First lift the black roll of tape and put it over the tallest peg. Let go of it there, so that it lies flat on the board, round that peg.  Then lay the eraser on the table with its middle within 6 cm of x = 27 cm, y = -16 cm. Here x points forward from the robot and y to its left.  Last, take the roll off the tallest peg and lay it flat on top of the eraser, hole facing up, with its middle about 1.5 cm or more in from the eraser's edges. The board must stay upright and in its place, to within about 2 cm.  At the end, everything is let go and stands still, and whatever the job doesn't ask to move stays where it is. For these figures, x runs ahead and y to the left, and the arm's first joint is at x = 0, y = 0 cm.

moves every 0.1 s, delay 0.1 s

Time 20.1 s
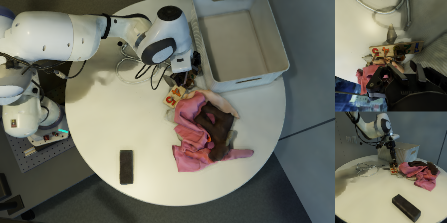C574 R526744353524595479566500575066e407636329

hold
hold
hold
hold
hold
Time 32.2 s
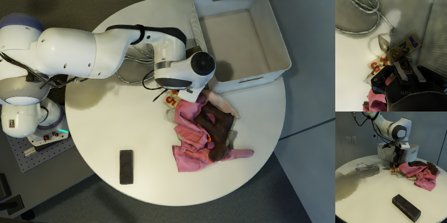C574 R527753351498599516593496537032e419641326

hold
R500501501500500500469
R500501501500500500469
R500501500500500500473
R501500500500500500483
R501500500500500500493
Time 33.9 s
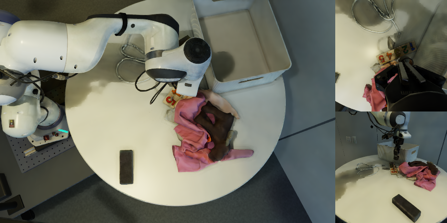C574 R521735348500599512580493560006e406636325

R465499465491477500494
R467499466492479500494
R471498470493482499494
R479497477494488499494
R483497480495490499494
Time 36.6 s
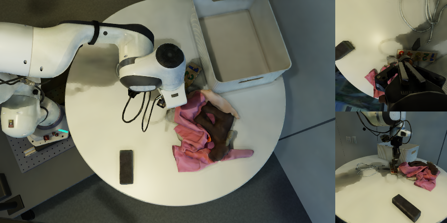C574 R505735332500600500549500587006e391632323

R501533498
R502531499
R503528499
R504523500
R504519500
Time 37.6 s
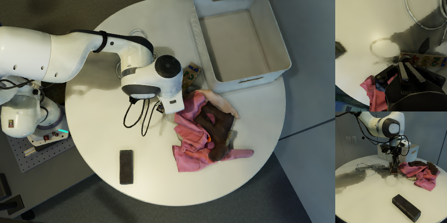C574 R505750331501600500549500587006e396633323

R503512500
R503509500500500501514
R504506500500500501511
R504504500500500500511
R504504500
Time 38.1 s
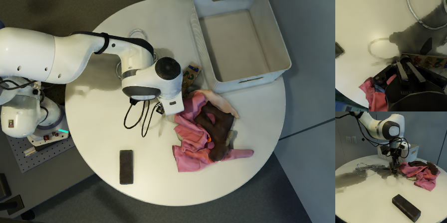C574 R505752331501600500549500587018e397633323

R503504500
R503504500
R502503500
R502503501
R502503501
R502502501
R502502501
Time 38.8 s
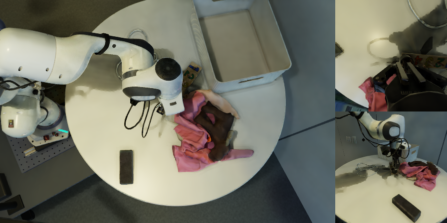C574 R505752331501600500549500587018e398633323

R502501501
R501501501
hold
hold
hold
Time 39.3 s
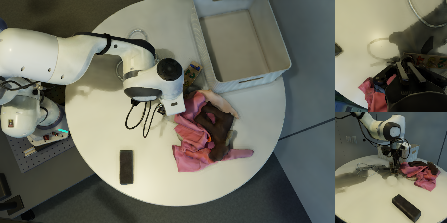C574 R506753331501600500549500587018e398634323

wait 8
R499486500
R499474500
R496457496
R491444491500502501500
R481451478500509501511
R473463467500515501511
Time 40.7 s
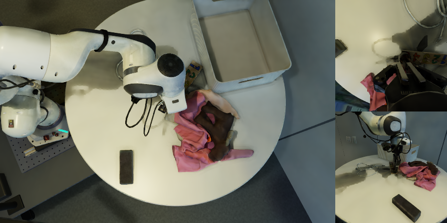C574 R506742329501600499550500587021e394633323

R471479468500517501507
R467491464500519501509
R464499463500520501509
R463501463500520502509
R462501460500521501510
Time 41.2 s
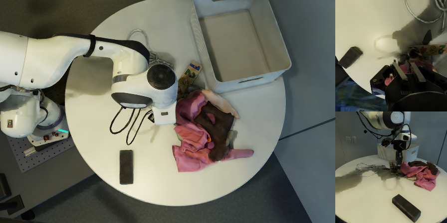C574 R500738318501600500565500576038e386632321

R462500459500521500510
R463499460499521500507
R462499460499521500510
R463499460499521500510
R464500462499521499507
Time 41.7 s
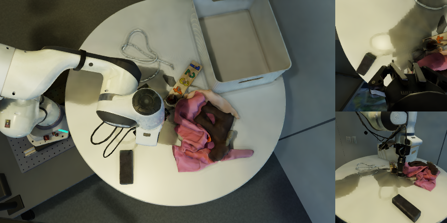C574 R489740302499600501582500557059e379632320

R464500461499521499510
R464501460498521499510
R466501462498521499507
R466501461498521499509
R468501462499521499510
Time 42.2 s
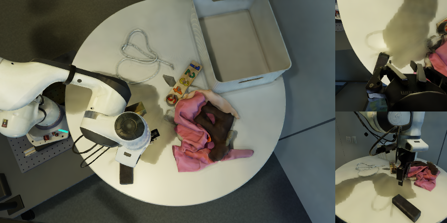C574 R480741288499600501592501538069e373632321

R470501465499520499510
R476501474499515499500
R479501478498513499509
R482500482498512499509
R483500483498511498506
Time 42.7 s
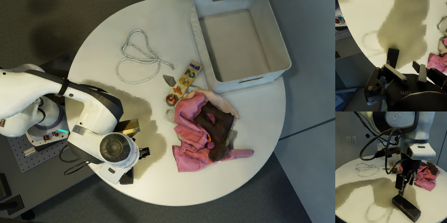C574 R472742277498600501598501521084e370632321

R485500485498510498500
R486500487498509498500
R487499489498508499500
R488499490498507499500
R488499490498507499500
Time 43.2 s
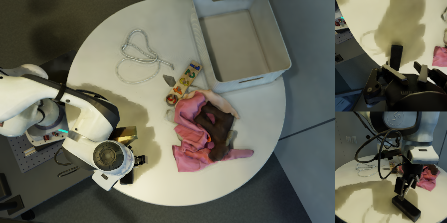C574 R469743272499600501599501512088e369632321

R488499490498507499500
R489499492498506499500
R491499494499505498500
R492499497499504498500
R493498498499504498500
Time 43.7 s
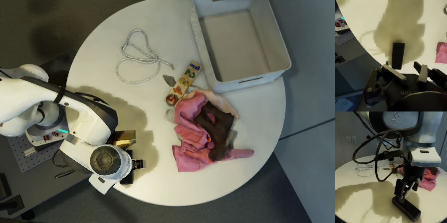C574 R467743269499600501600501508088e369632321

R494498499499503499500
R494498499498503499500
R495498499498503499500
R496499500
R498499501
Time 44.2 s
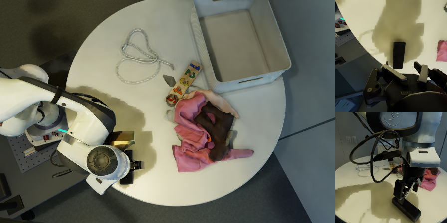C574 R466743269500600500600500506088e368633322

R499500501
hold
hold
hold
hold
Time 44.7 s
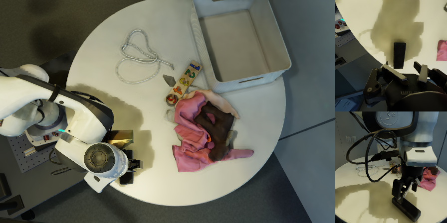C574 R465742269500600499600500505088e366633323

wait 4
R503511501
R504520504501502500500
R503528504
R502530504
R502527504
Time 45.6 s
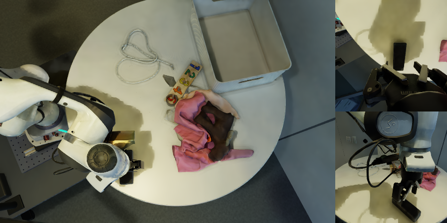C574 R465748269500600499600500504088e369632322

R502522503
R502515503
R502512503
R502510502
R501510502
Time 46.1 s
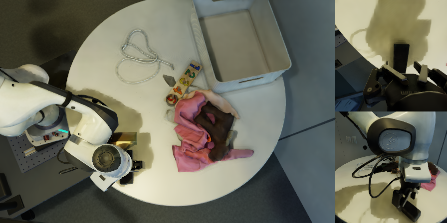C574 R466754270499600499600501504088e374632320

R501510502
R501511502
R501508502
R501505502
R501503502
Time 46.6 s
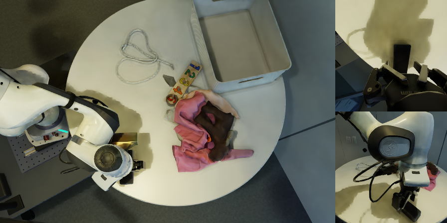C574 R466758270499600499600501504088e376632320

R501501502
R500501502
R500500503
R501500503
R501500503
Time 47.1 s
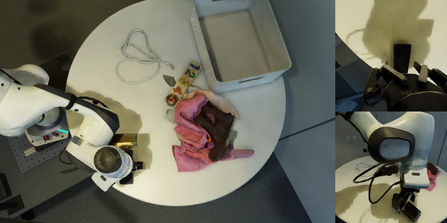C574 R466758270499600499600501503088e376632319

R501499503
R501499502
hold
hold
hold
